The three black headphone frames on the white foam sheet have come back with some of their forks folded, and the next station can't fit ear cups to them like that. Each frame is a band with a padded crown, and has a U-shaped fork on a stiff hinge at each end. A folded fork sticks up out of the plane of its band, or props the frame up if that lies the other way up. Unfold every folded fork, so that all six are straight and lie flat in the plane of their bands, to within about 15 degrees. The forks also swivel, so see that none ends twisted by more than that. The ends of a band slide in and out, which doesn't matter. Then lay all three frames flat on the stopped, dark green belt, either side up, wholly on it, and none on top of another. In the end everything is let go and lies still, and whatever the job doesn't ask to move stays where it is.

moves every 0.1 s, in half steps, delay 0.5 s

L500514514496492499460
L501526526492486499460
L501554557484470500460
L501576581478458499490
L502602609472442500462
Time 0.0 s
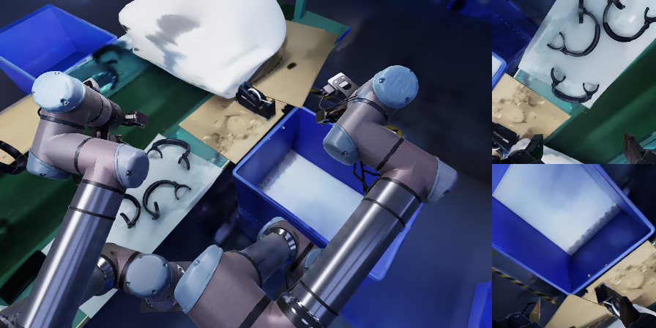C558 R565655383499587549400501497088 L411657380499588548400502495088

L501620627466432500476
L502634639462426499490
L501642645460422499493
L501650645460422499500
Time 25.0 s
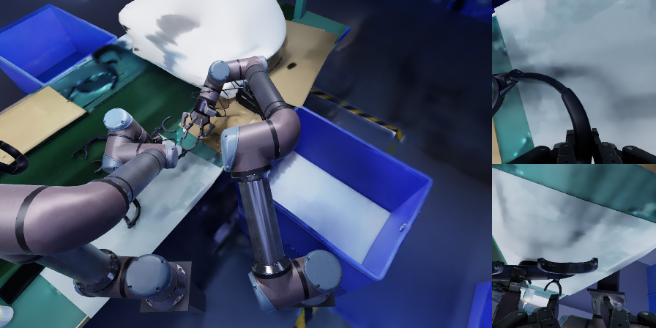C558 R442724416461551424592521467050 L403737408507597523430521431021

R642432496530500484500 L358528647469432478490
R611448497524500487500 L365534638471436478490
R587460497517500490500 L374540629472440480490
R557472497511500493500 L400552600478452485490
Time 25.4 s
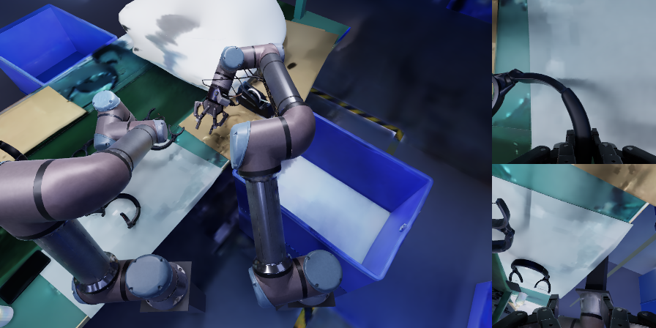C558 R456713418463559428593521469050 L393738419509598516446518418021

R534482498506500497500 L423562577483462488490
R518490498 L451576548489476492490
R508494497 L472588529495486495490
R502496498 L486584516496492497490
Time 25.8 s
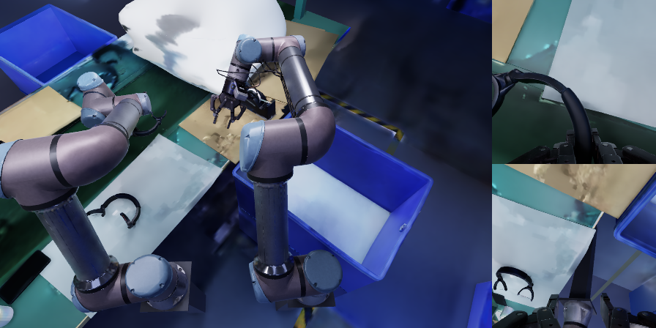C558 R476703418468571438594518472050 L374741439516599505475509403021

L493576509
L497554506
L498536502
L500522500
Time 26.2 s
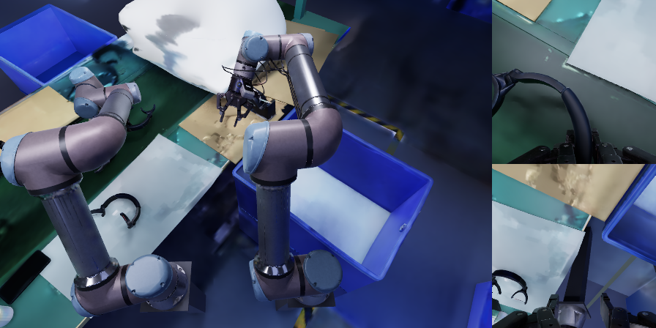C558 R481701418469574440595517472050 L364748449521598501493502400021

L500512500
L500506500
hold
hold
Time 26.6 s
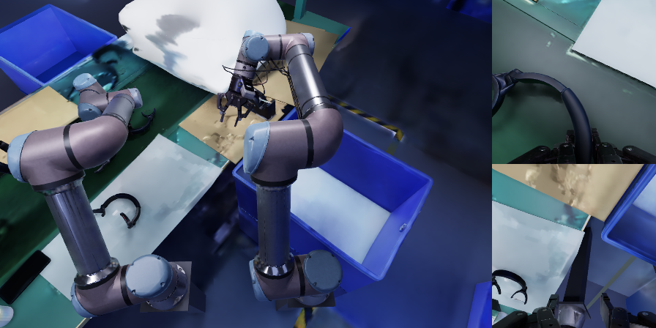C558 R481701418469574440595517472050 L362757451522598500495502400021

L500496500
L500496500
L500496500
L500496500
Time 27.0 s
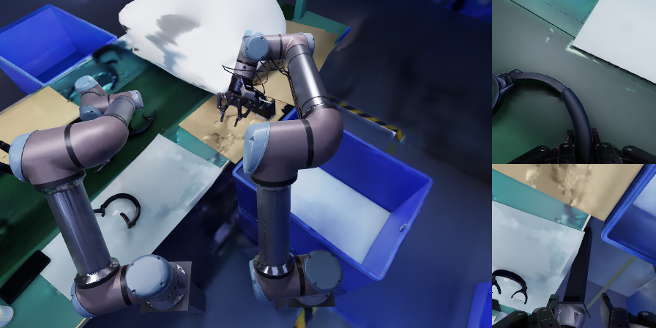C558 R481701418469574441595517472050 L362759451522598500495501400021

L500496500
L500496502
L500496502
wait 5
L500498500500500500520
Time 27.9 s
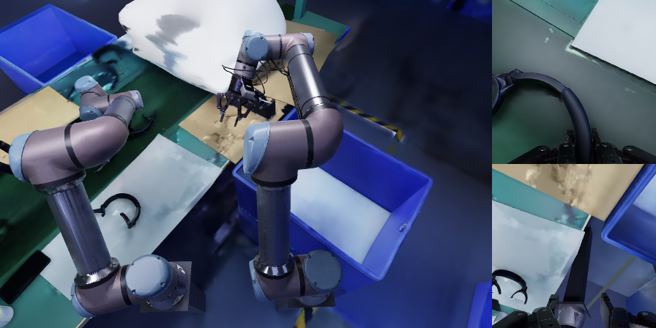C558 R481701418469574441595517473050 L362759450522598500495501400020

L500496500500500500520
L500496500500500500520
L500496500500500500520
L500498500500500500518
hold
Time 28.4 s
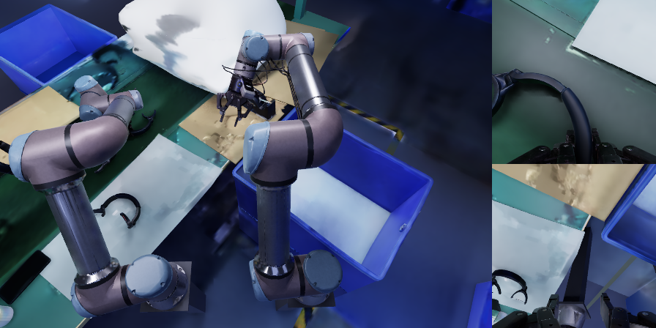C558 R481701418469574440595517472050 L362759451522598500495501400020

hold
hold
R509494505507508493500 L498482498
R517486510514516488500 L496462499
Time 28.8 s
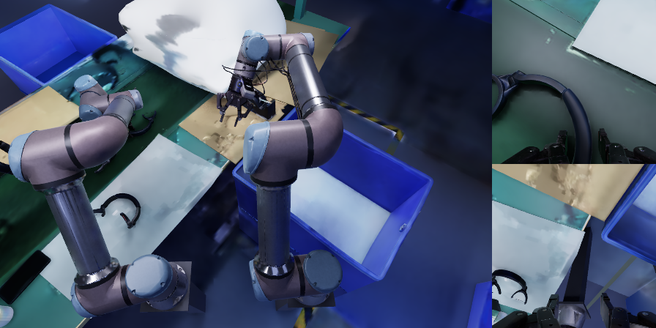C558 R481701418469574440595517472050 L362758451522598500495501400039

R518480515527532475500 L492424499
R518476518539544465500 L488392498
R487492510544550459500 L489372474502504502500
R456508500548554458500 L492364453502508502500
R442516494541546465500 L502384405503514506500
R439520490534538472500 L510406366503520510500
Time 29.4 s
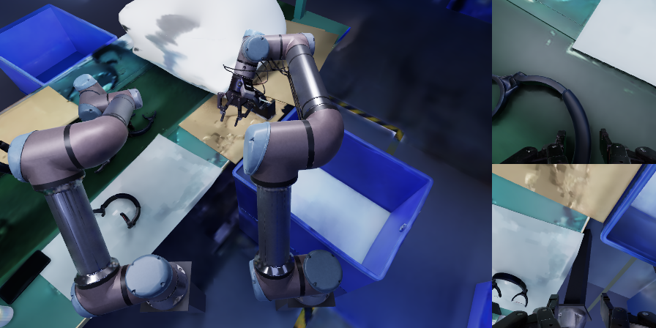C558 R481701418469575442594516471050 L362757451522598500495501400040

R455516492522526483500 L518432331502524512500
R471510494513516490500 L521448311504526515500
R484504496507508495500 L524464299504528515500
R492502497 L527474294504530515500
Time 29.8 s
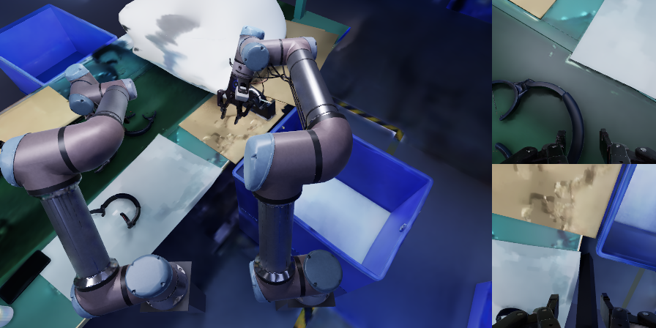C558 R482699420473587460590508457050 L361744449522598501495502400040

R496500497 L527494292504530515500
L528510290506530515500
L527524292506530515500
L527532292506530515500
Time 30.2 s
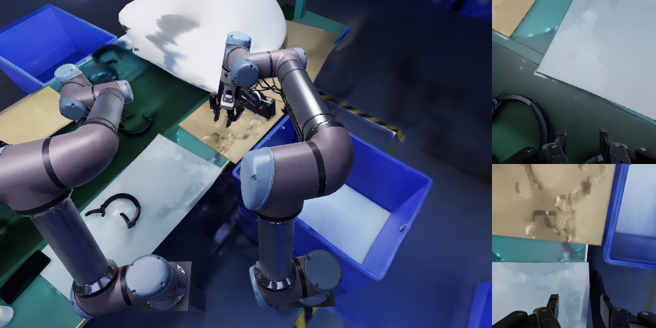C558 R475701419478595476583505444050 L363732430517599500485503401040

L525536308504528515500
L523534326504526513500
L518530361503520510500
L514524393503516508500
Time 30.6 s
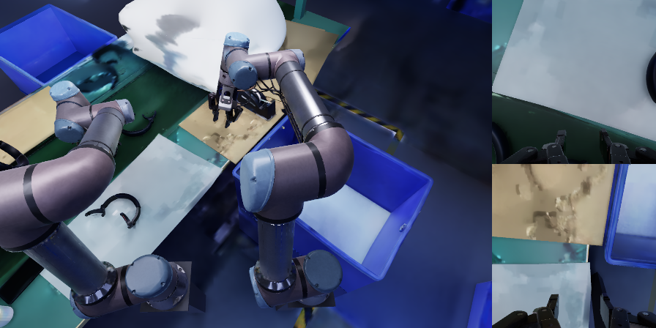C558 R475702419479595477582505443050 L366729406511599501472504404040

L509518429501510506500
L506512456499506504500
L503508476
L502504488
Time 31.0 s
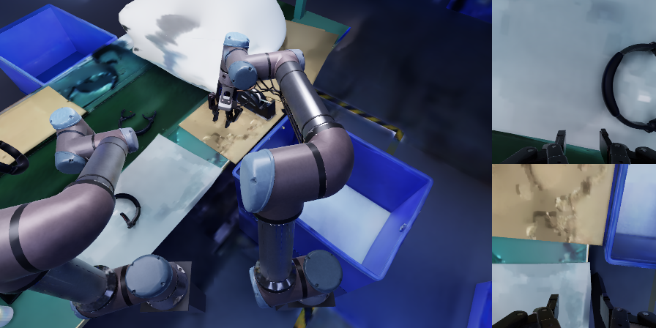C558 R474702419479595477582505443050 L369732385506600502462504408040

L501504494
L501504496
L500504498
hold
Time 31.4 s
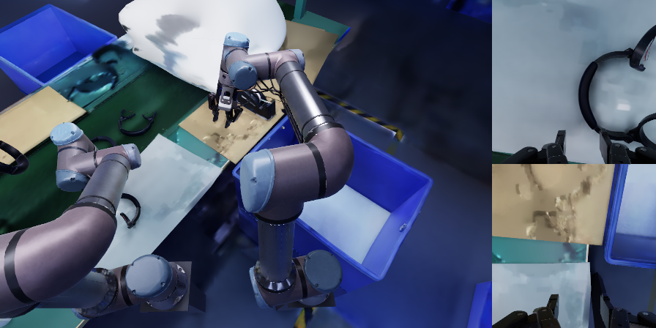C558 R474702419479595477582505444050 L370735372502600503456503410040

hold
hold
hold
L511514495
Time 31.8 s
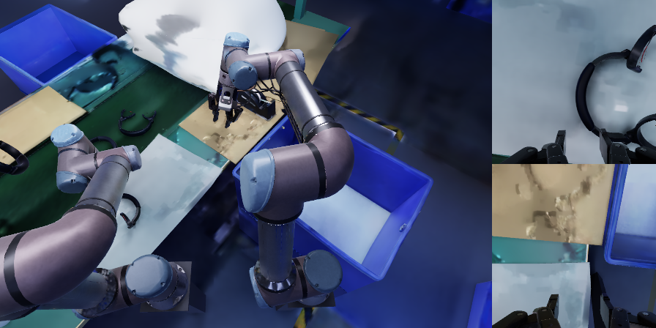C558 R475702419479595477582505444050 L370735371502600502456503410040

L521526491
L539554481502500498500
L554574475
L554586475
L549592478
L536594485
L523594491
L515582496
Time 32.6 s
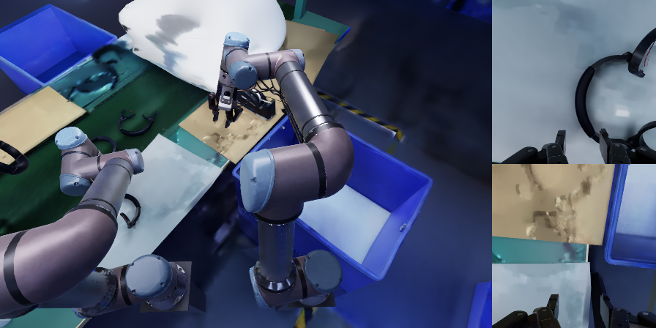C558 R475701419479595477582505444050 L372738370502600502456503410040

L508572499
L506548499500500498460
L504526501500500498460
L502512500500500500460
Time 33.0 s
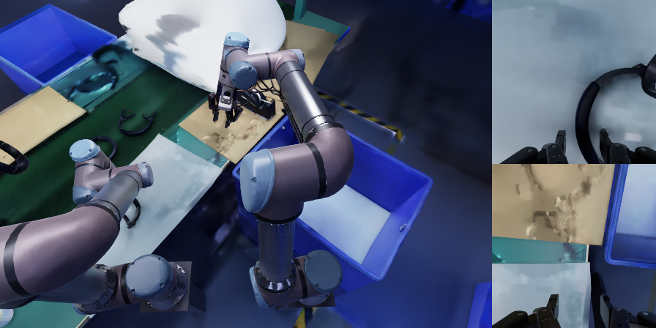C558 R475702419479595477582505444050 L378750368502600503456504410040

hold
L500500500500500500470
L500500500500500500480
L500500500500500500480
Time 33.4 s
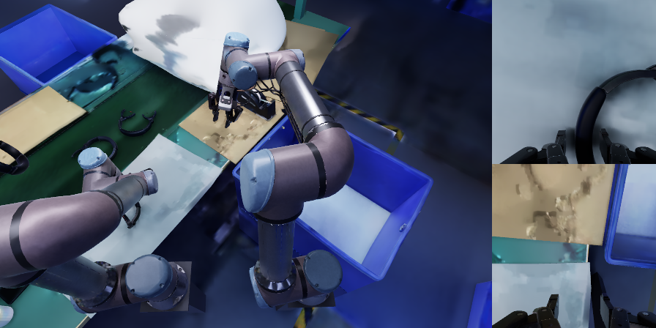C558 R475702419479595477582505444050 L380758367503600503456504410040

R496500499 L500480500500500500480
R492502499 L500462500
R484502498 L502426502500496500490
R478502497 L501394506500494498490
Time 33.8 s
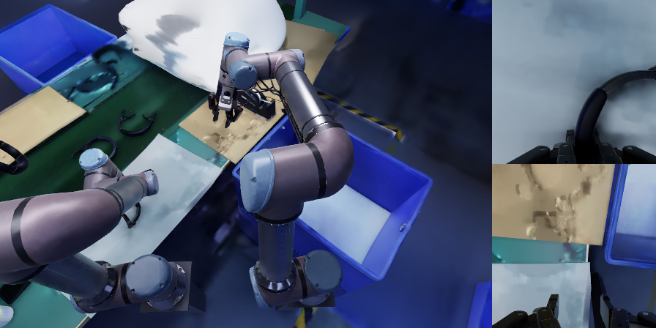C558 R475702419479595477582505444050 L380759367503600503455504411021

R472502498 L513392522499470494490
R466504498 L523398537495446489490
R460504497 L539424560492416483490
R454506496 L549448575491394477490
R448506495 L557466588489378474490
R444508495 L560478595488370472490
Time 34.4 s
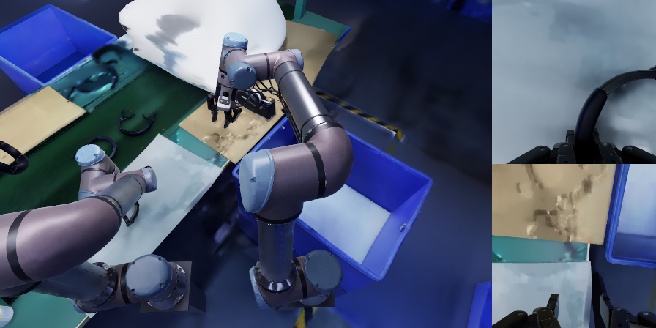C558 R473702419479595477582505443050 L380754367503600503456504410021

R438508496 L562484599486366470490
R432508495 L563486601486364470490
R428508495 L563488601486362470490
R426510494 L563488603486362470490
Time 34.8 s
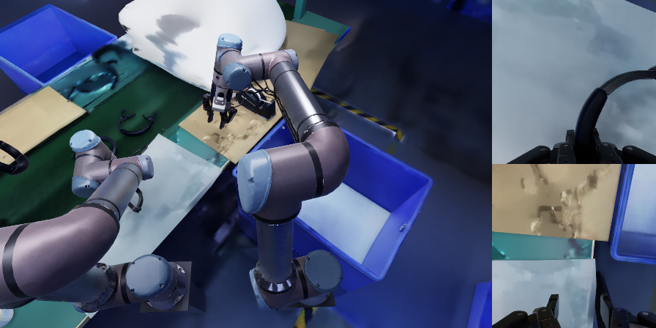C558 R469702419479595477582505443050 L383743372507600502480503402021

R428510493 L563488603486362470490
R428510493 L563488603486362470490
R434508493 L563488603488362468490
R436508494 L563488603488362468490
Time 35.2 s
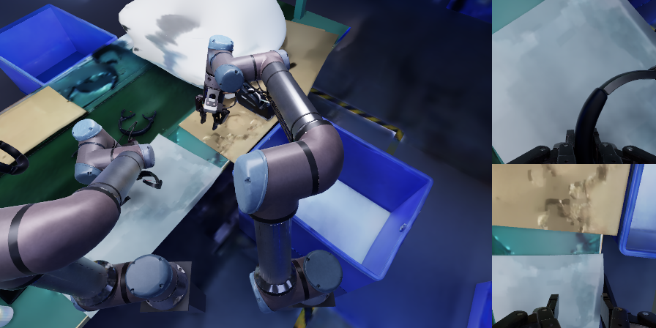C558 R463703418479595477582505443050 L390741383517598504534498406021

R442506494 L561488603488362468490
R448506495 L561488603488362470490
R454506496 L556488594488372472490
R460504497 L551488587489384474490
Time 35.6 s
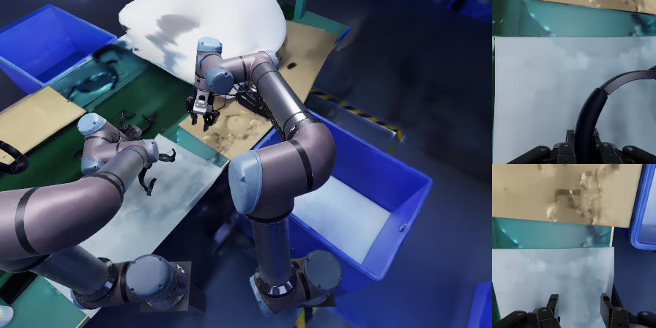C558 R453705417479595477582505443050 L399740397526596512583484446021

R466504498 L541490570491408479490
R470504498 L531492555494428483490
R476502499 L520494535497454490490
R482502500 L511496522499472494490
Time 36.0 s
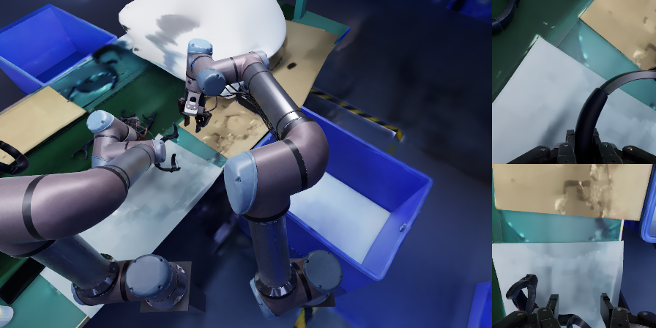C558 R446705416479595477582505443050 L406739409528593523596471501021

R488500500 L506496513501486496490
R492500499 L503498506500494498490
R496500499 L501498504
hold
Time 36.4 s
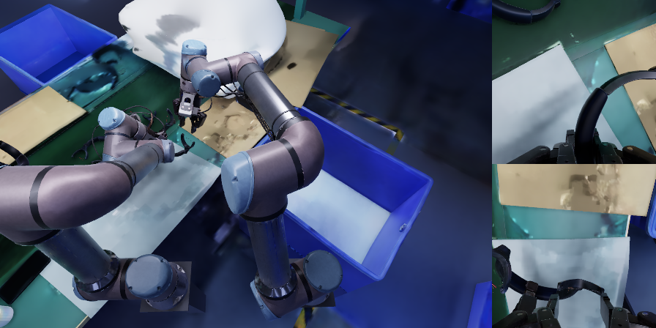C558 R442706416479595477582505443050 L412738418525592530584464541021

hold
hold
hold
hold
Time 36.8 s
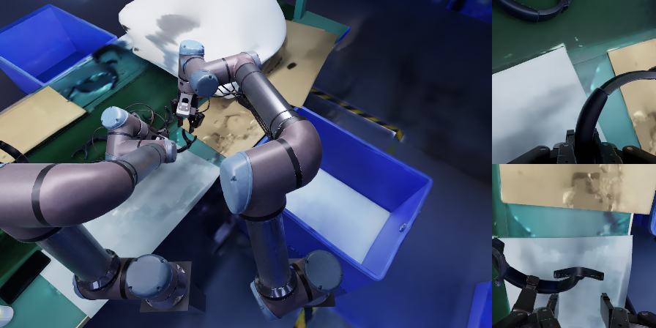C558 R440706416479595477582505443050 L413737419524592532579462548021

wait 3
R495518495
R489536491502502502500
R482562482
R479582475504504503500
R486582482500502498500
R495578489497500494500
R507558505485498494500
